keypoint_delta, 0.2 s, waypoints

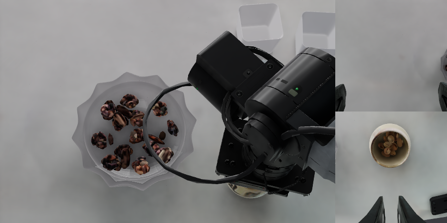R 109 622 131, 2 100 -3, 97 -2 -25, 17. L -315 466 213, 0 89 46, 100 1 0, 98. Camera 772, 0 95 32, 100 0 0

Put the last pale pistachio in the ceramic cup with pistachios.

R503496495502501500494501503 L500500500505500500496500500
